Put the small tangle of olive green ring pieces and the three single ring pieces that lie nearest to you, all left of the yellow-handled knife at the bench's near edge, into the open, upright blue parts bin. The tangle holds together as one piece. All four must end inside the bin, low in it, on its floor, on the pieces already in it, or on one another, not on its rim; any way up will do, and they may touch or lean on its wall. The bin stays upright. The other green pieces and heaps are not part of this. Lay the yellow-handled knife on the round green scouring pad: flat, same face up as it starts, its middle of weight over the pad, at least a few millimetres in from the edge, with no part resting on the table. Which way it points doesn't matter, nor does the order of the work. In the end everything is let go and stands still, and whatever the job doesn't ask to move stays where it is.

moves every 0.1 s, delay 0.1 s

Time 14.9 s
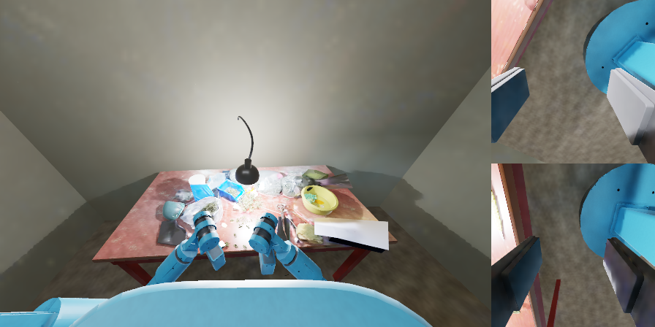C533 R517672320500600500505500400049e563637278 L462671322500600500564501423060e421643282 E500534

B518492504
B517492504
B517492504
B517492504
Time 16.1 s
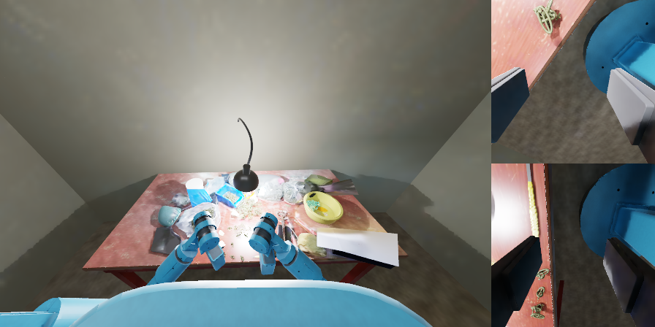C534 R516678314500600500505500400049e562644272 L462678316500600500564501423060e421650276 E500534

B518492504
B518492504
B518492504
B517492504
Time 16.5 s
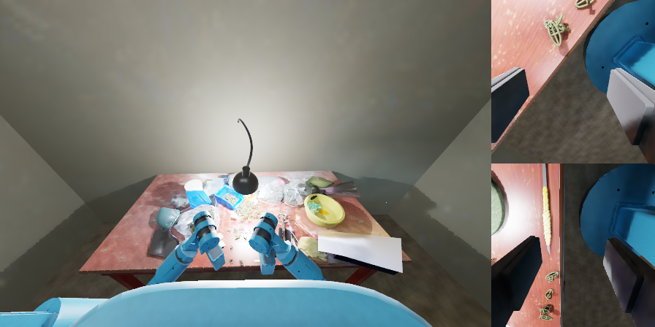C534 R519678318500600500505500400049e565643276 L465677320500600500564501423060e423649280 E500534

B517492504
B517492504
B518492504
B513494503
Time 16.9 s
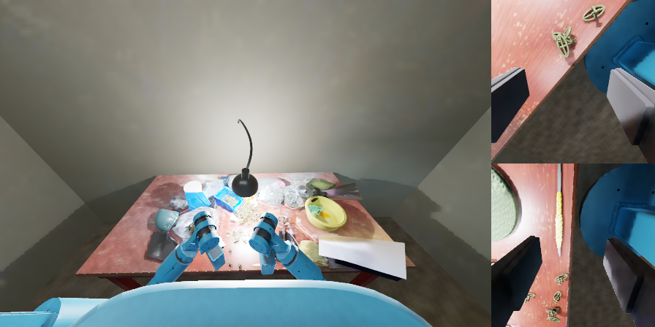C533 R513678317500600500505500400049e559643275 L458677319500600500564501423060e417649279 E500534

B509495502
B504497501
hold
hold
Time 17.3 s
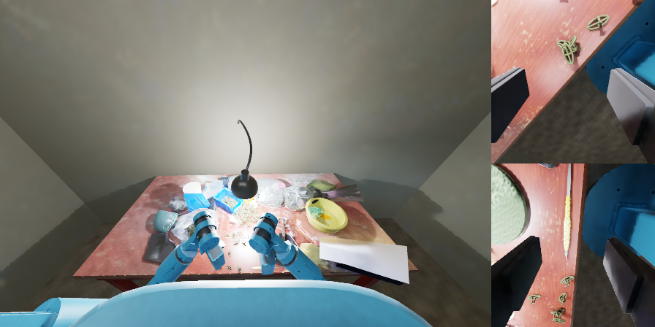C533 R514676313500600500506500400049e561642271 L460676314500600500565501424060e419648275 E500534

hold
R499511501500501500474
R498522503500502500474
R499530504500503500486
R499533504500503500500e520503507
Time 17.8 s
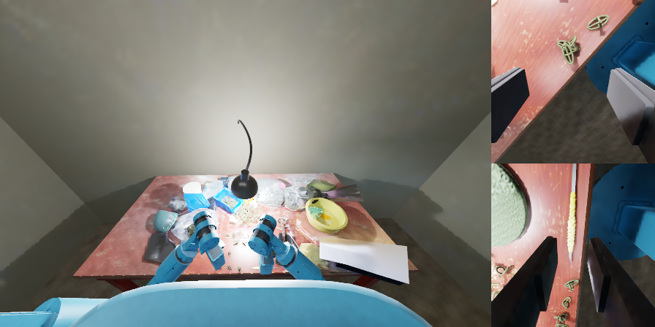C533 R513683315499600501503501400023e563643271 L460676314500600500565501424060e419648275 E500534

R500527503e521501513
R502519504500501498500
R501509502
R500502500
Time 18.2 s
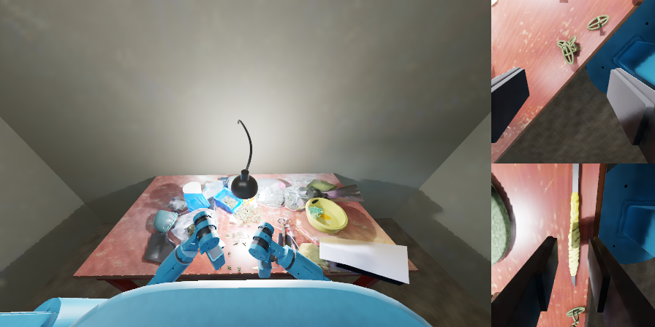C533 R514693315501600500501500400023e568644273 L460676314500600500565501424060e419648275 E500534

hold
hold
R500505500
R500511499
R500511499e512500507
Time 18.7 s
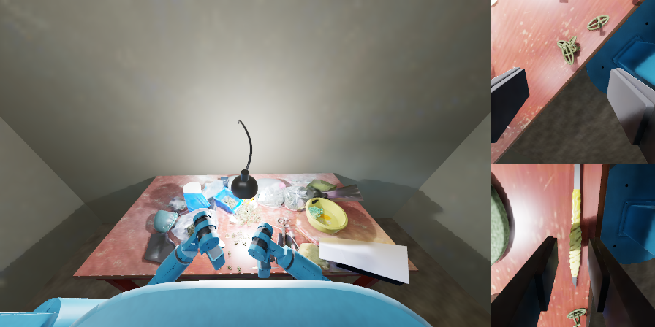C533 R512694316500600501501501400023e569644273 L460676314500600500565501424060e419648275 E500534

R500508499e513498510
R503505502500499500494
R501504501500500501494
R500502500500500500489
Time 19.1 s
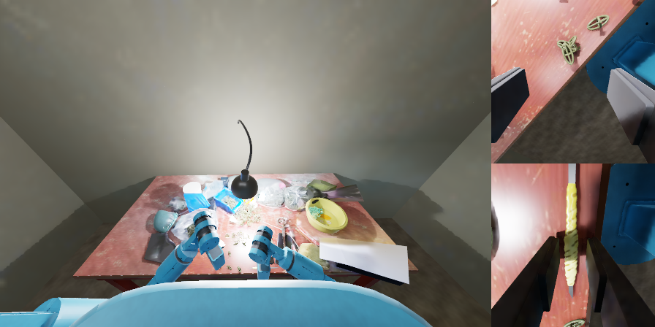C533 R512697315499600500501500400018e572644275 L460676314500600500565501424060e419648275 E500534

R500501500500500500490e504498506
R500500500500500500493e505498506
R502500501500500500495
hold
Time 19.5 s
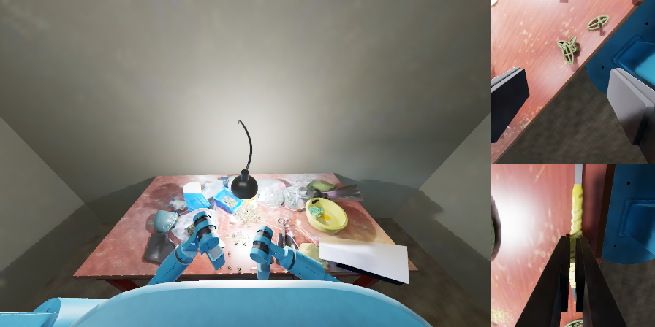C533 R512697315499600500501500400000e573643276 L460676314500600500565501424060e419648275 E500534

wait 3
R500496500
R500492500
R500494500500500500524
R499498500500500500524e503497506
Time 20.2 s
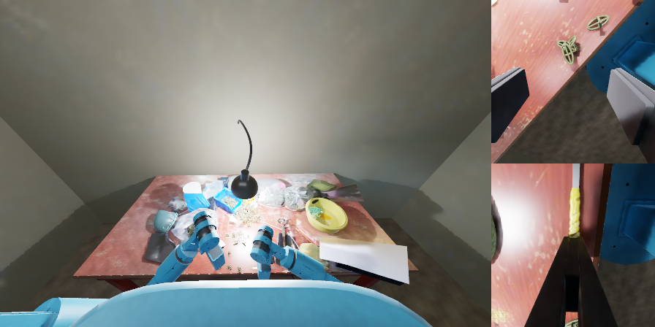C533 R513696315499600500501500400009e573643277 L460676314500600500565501424060e419648275 E500534

R499500500500500500515e503497505
hold
hold
hold
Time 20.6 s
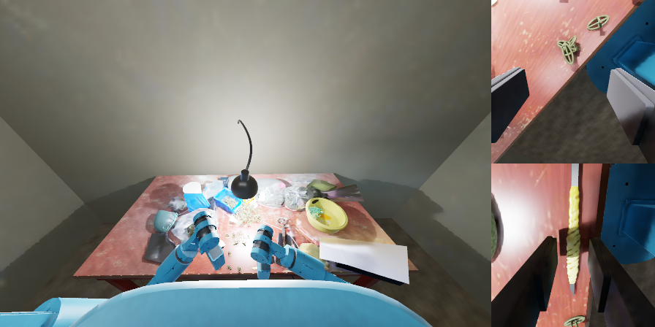C533 R513696315499600500501500400024e574643278 L460676314500600500565501424060e419648275 E500534

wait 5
R501504500
R501508499
R501506499
R501502500e506496509
R500500500500500499494e506495510
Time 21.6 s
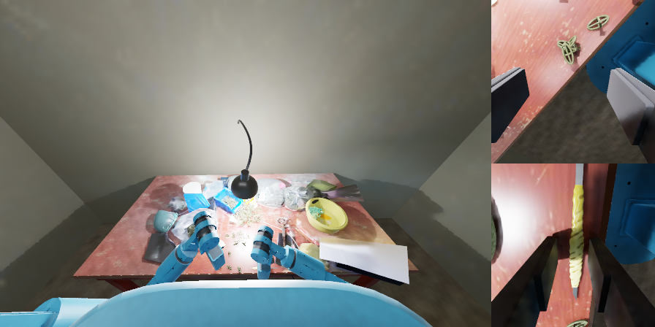C533 R513698314499600500501500400024e575643278 L460676314500600500565501424060e419648275 E500534

R500500500500500500494 B500500500
R500500500500500500489
R499501497499500500490
R499500499500500500493
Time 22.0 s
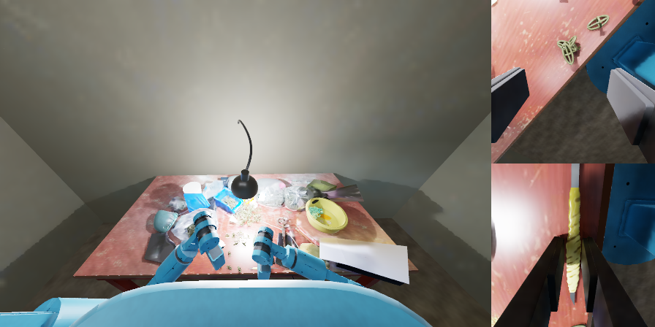C533 R513699315499600500501500400010e576642279 L460676314500600500565501424060e419648275 E500534

R500499500500500500494
R500499500500500500495
R501488502500500500495
R501477504500500500495
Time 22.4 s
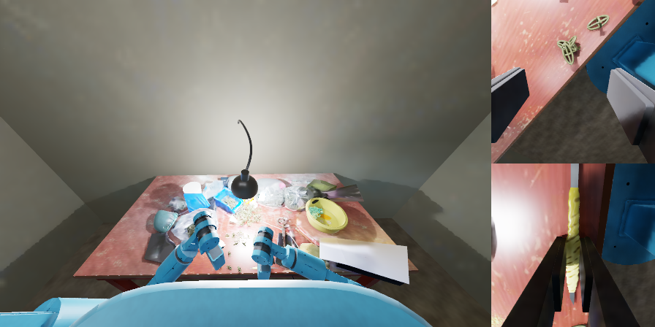C533 R514697314500600499501499400010e576641281 L460676314500600500565501424060e419648275 E500534

R503479525501500500504
R506486543
R508492550e505475536
R508496550e505473534
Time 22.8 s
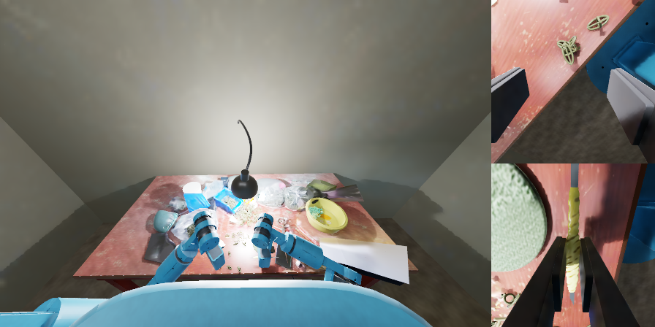C533 R514691328499600499501499400010e575636289 L460676314500600500565501424060e419648275 E500534

R508501540
R505505527
R503510514
R502513506
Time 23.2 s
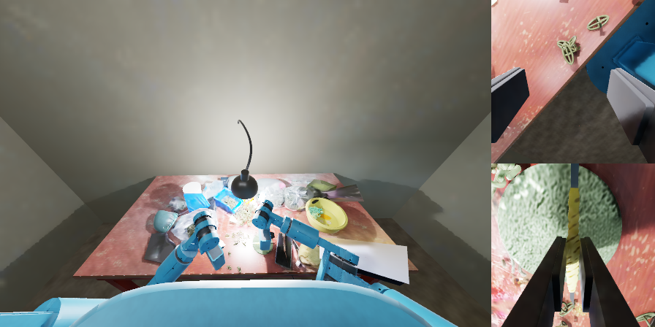C533 R517693342500600500501500400010e576629297 L460676314500600500565501424060e419648275 E500534

R501510502e504496505
R500505500e506494507
R502502500
hold
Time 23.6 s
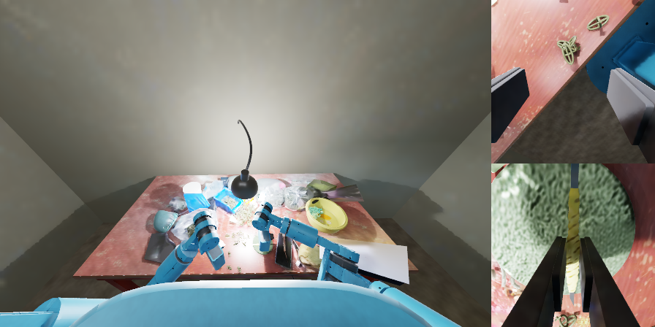C533 R517696341500600500501500400010e577629298 L460676314500600500565501424060e419648275 E500534

hold
hold
R500500500500500499515
R500500500500500499515
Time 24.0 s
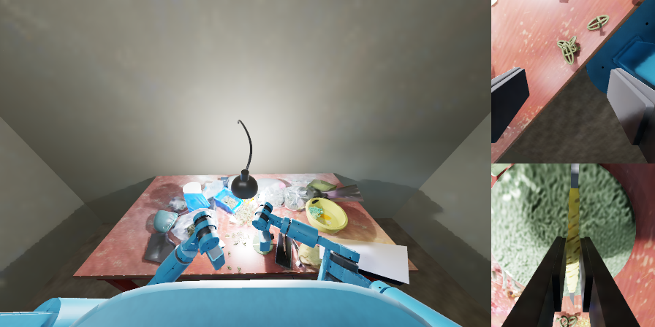C533 R517696341500600500501500400015e577629298 L460676314500600500565501424060e419648275 E500534

R499499500500500500508
hold
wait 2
R501489500
R501478500
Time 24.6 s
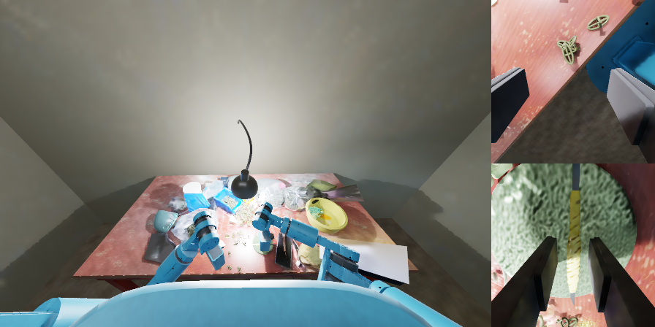C533 R517695341501600500501500400024e578628299 L460676314500600500565501424060e419648275 E500534

R508468495
R516463489
R530473481 L502508501499492500488e494501501
R540483473 L503517503499484500488e495503496
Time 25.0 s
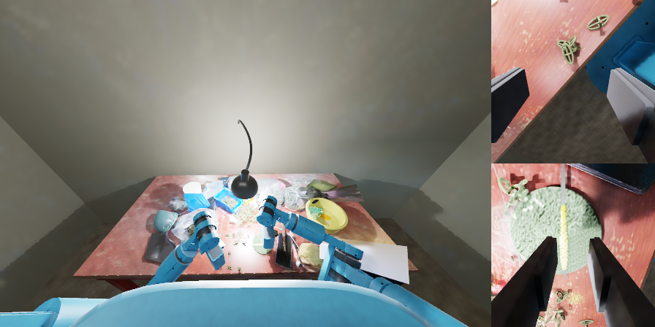C533 R524680337500600501501501400024e584629299 L461677315500600500569500427053e419648274 E500534

R541490472e539515487 L502523504500480500495
R537491475 L504527503500476500500
R529493481 L504522502499481500500
R521495486 L503515501499487500500e496502496
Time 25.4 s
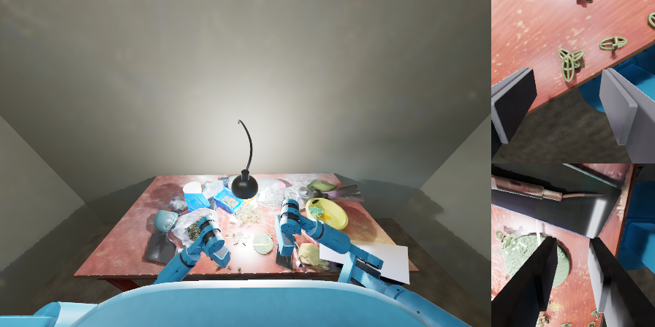C533 R539677327501600501501501400024e597633295 L462687316500600500587500451049e418650270 E500534

R510497493 L501507500500494500500e493501501
R502499498 L499502500
hold
hold
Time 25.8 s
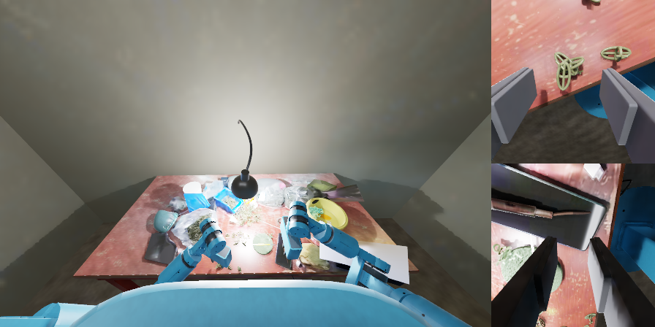C533 R542676325501600501501501400024e600634294 L462689317500600500590500457049e417650270 E500534

hold
L497506502500505500500
L495513503500510500500
L495516502500506500500
L498516501
L499511500500500500494
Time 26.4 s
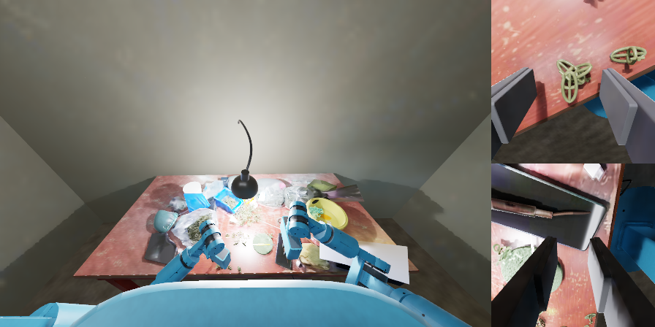C533 R542676325501600501501501400024e600634294 L462694318501600500586499449049e413651270 E500534

L499506499500500500494e492500502
L500502499500500500489e494499503
L499500501500500501489
L500500500500500500489
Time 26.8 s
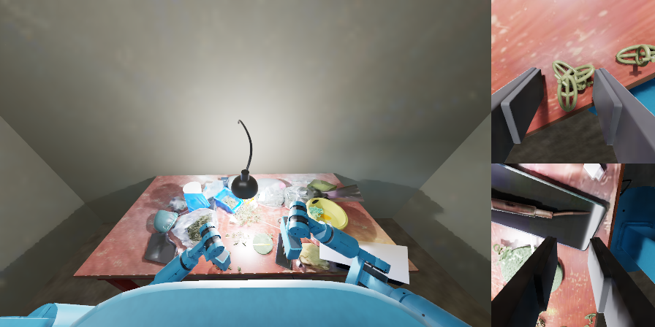C533 R542676325501600501501501400024e600634294 L461696318501600500586500449033e412651270 E500534

L500500500500500500489
L500500500500500500489
L501499500500500500489
L500499500500500500494
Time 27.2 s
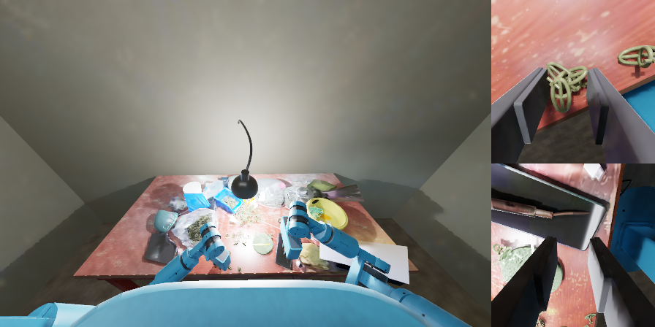C533 R542676325501600501501501400024e600634294 L461696318501600500586500449028e411651270 E500534

L500486503503500498494
L500472505505500497494
L501459516509500494504
L502450526513500492500
